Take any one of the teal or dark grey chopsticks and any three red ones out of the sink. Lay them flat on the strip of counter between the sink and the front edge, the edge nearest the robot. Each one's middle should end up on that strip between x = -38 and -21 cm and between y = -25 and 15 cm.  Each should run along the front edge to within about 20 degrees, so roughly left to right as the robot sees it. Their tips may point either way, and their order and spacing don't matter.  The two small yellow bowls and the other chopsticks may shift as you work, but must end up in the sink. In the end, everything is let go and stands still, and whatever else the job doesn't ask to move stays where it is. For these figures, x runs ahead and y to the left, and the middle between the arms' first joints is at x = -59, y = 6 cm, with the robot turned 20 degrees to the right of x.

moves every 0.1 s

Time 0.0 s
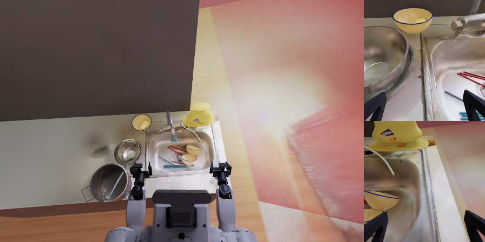C561 R567816344501536593600498499089e561805187 L441815343500537593600500501089e447803184

R488506506498494498460
R477512511495489495460 L499498501
R473515515494486493460 L498497501
R477512516495486493466 L498498500
R477512516495486493483 L499498500
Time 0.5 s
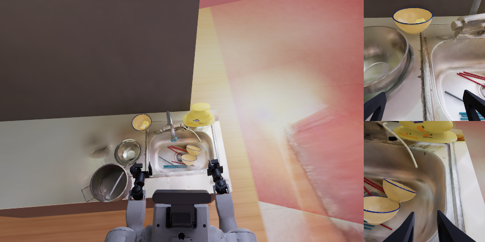C561 R554821350485543589597492521023e570807194 L441815343500537593600500501089e447803184

R477513516496487492495
R476513517497487492500
R476514516496487492500
R477514517496488492500
R478512518498488492500
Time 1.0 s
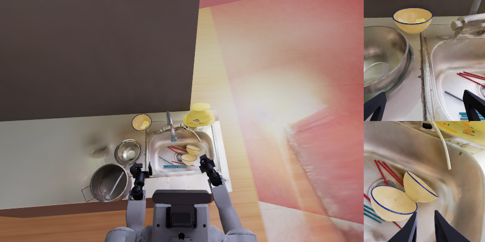C561 R539829357470552580588483545020e582809209 L441815343500537593600500501089e447803184

R477512518498488492500
R477513517497488492500
R477512518497488493500
R477511519497488494500
R477513518497489495500
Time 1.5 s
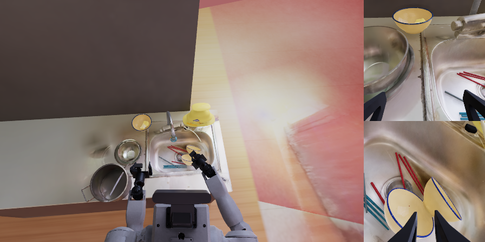C561 R524837364458561568572477565020e588809227 L441815343500537593600500501089e447803184

R477514517496490495500
R476516514495490496500
R475515514494491497500
R476516513494492497500
R475516511495493497500
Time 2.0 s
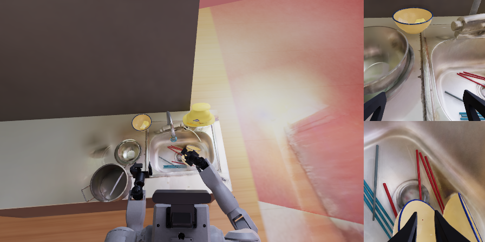C561 R512847369452570552558481579020e588808244 L441815343500537593600500501089e447803184

R474517507494494498500
R471518503494495498500
R471519501493496497500
R471518500492498496500
R470516500492499495500e471502517
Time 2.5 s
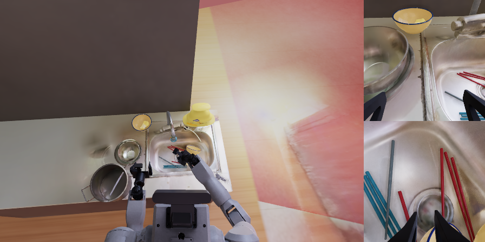C561 R499857368453579538550489586020e580808255 L441815343500537593600500501089e447803184

R469515499492499495500e468502516
R468514497492500496500
R471512497493500497500
R478509500494500497500
R489504501497501498500
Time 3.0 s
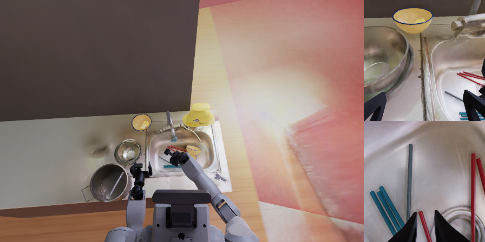C561 R486865366458587527549496587020e568808262 L441815343500537593600500501089e447803184

R492502502498501498500
R490504500497501498500
R491506499497500498500
R488502499498500499500e483501501
R491502499e484501498
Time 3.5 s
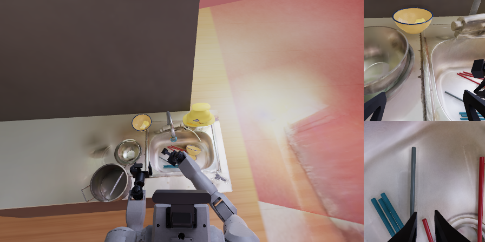C561 R483866367461589524549497587020e564808264 L441815343500537593600500501089e447803184

R490503499498501499500
R491505496497500499500
R492505497497500499500
R494501500
R496498502e490501498
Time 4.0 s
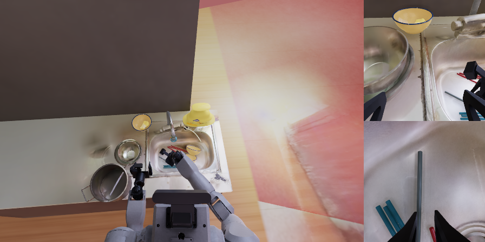C561 R480868366462590521548500587020e560808265 L441815343500537593600500501089e447803184

R498499501e492501497
R498500499
R498502496
R498502497
hold
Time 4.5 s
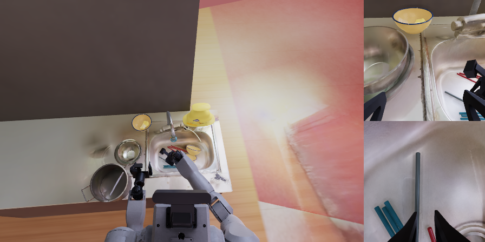C561 R480868366463590522549500587020e558808265 L441815343500537593600500501089e447803184

hold
hold
hold
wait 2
R499502499
R498504497
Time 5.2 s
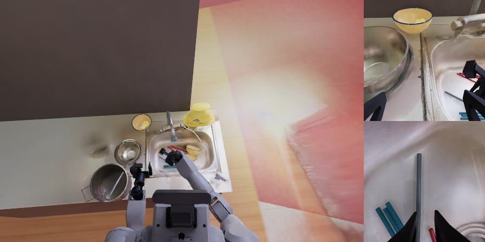C561 R479868366463590522549499587020e558808264 L441815343500537593600500501089e447803184

R497506496
R496507495
R496506496499501499500e488502493
R496505496e487502492
R494506496
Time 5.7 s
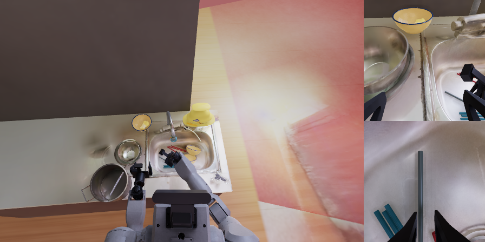C561 R478871365464591522550499586020e554809262 L441815343500537593600500501089e447803184

R496507496
R500509499
R501508500
R500506500
R499504500e492501495
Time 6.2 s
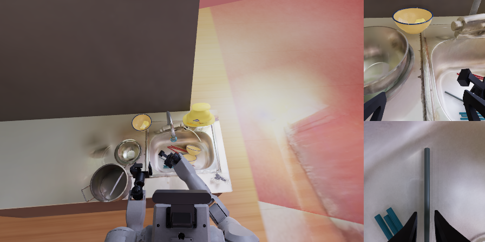C561 R478874364464591521550500587020e553809261 L441815343500537593600500501089e447803184

R500505501e492501495
R498506498
R497506497
R499506498
R500500500
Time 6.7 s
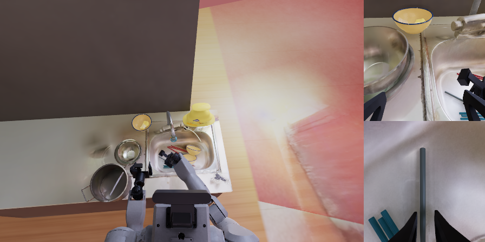C561 R478875365464591522550499586020e550809261 L441815343500537593600500501089e447803184

hold
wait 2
R500501498
R499500497
R499500498
R500501499
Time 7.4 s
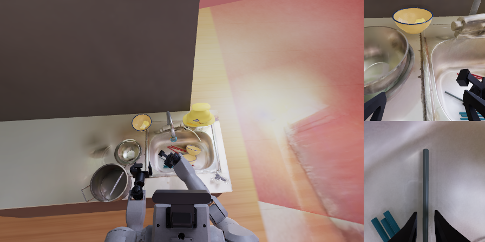C561 R477875365463591521550500587020e550809260 L441815343500537593600500501089e447803184

R501502499501500501480
R501501500501500501480
R501501499500500500492
R501501499500500500494
R501501500500500500494
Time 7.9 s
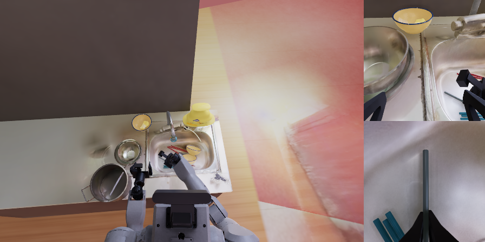C561 R477875364463590522549500587006e550809260 L441815343500537593600500501089e447803184

R501501500500500500494
R501495499
R501489500
R508477499499495499494e513500503
R516467500499489499494e526498511
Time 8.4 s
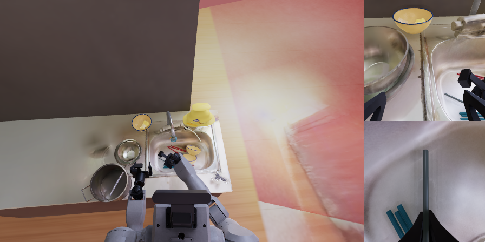C561 R477871361461591516544503590006e552809260 L441815343500537593600500501089e447803184

R515476504501493499494
R512489510503499498494
R506498506
hold
R498500499
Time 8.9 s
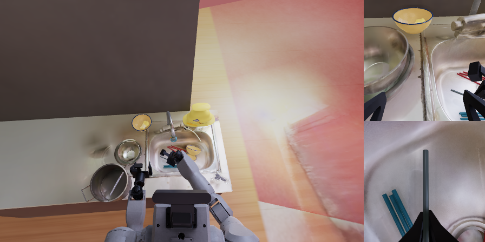C561 R481866364462591517541500591006e559809262 L441815343500537593600500501089e447803184

hold
hold
R510477494500493499494
R521457487501486498494
R532445485505483497494
R543445490509486495494
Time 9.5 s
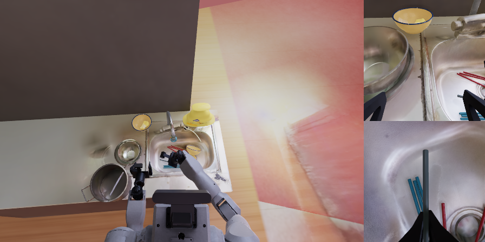C561 R485852356460591511525499597006e571807264 L441815343500537593600500501089e447803184

R537455484508487496494
R527464479506488497494e532497488
R523474480505491498494e520501481
R515479478505493500494
R513482470503491500494
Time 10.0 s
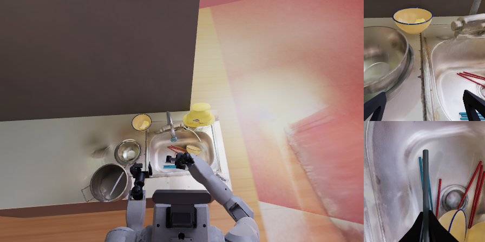C561 R496835347461591513507489599006e587805259 L441815343500537593600500501089e447803184

R521483473504492500494
R523487474504493500494e521500471
R521491470504493500494e517502465
R516499464503494501494
R512502463501493502494
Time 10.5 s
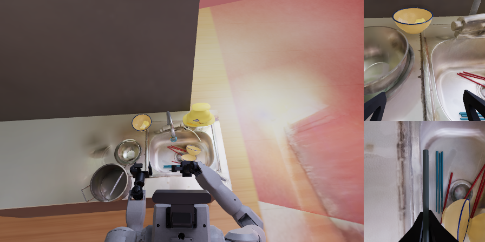C561 R504829332457589514495482598006e597805247 L441815343500537593600500501089e447803184

R513503477501496501494
R512507487501498500494
R508508490502498500494e502501480
R506509487e501502479
R503509489
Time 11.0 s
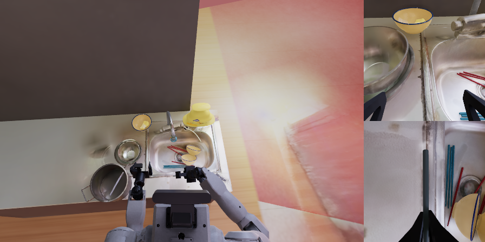C561 R509833326457589514492481598006e602804237 L441815343500537593600500501089e447803184

R501507493500498501494
R501506497
R503507497
R502507495
R502508497
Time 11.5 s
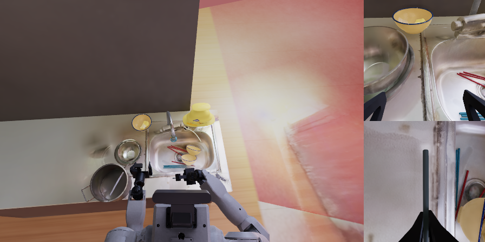C561 R509835324455588514491480598006e602804234 L441815343500537593600500501089e447803184

R502509499
R502508500
R501505500
hold
hold
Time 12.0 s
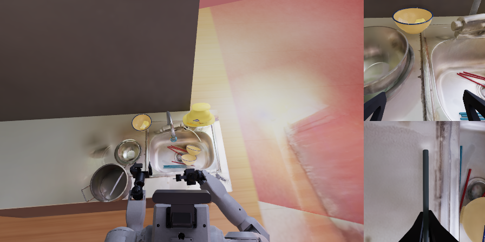C561 R509837324456589514491480598006e602804233 L441815343500537593600500501089e447803184

hold
R501500500501499500514
R500500500501499500511
R501500499500500500509
hold
hold
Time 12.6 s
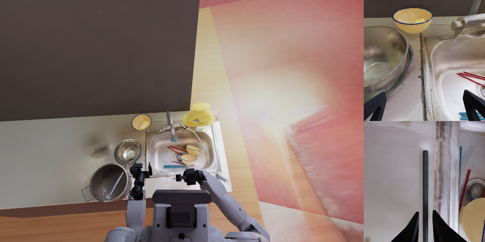C561 R509837324455588514490479597016e602804234 L441815343500537593600500501089e447803184

hold
R500491502
R500481504
R497478517499504498508
R493478533499507498508
R492487542499509498505
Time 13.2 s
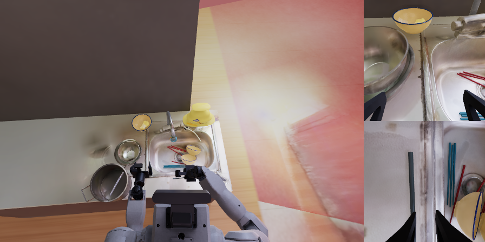C561 R509832330459590513496483599023e599804241 L441815343500537593600500501089e447803184

R488493541499509498500e468509528
R489502538498509498500e465509523
R485507535497509500500
R487511533497508499500
R489513534498508498500
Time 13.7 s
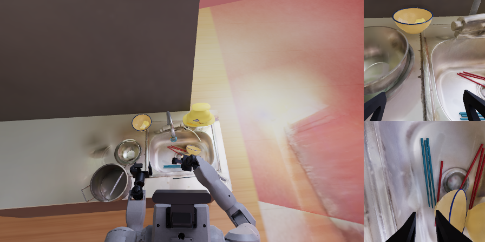C561 R506836347465593515510488599023e586807252 L441815343500537593600500501089e447803184

R489515533498509499500e462506513
R489518531498509499500e457507509
R485520526497508500500
R484522523496507500500
R488520527497508500500
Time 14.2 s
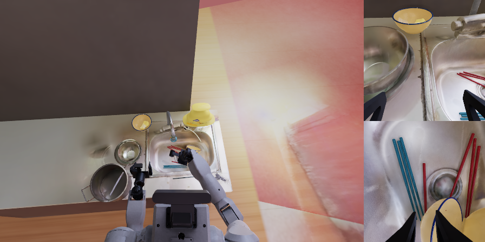C561 R502847360470594515524493597023e570809258 L441815343500537593600500501089e447803184

R489517531498508499500e456500512
R489517530498508499500e452499512
R483521527497508500500
R480522524496507501500
R485518526497508501500
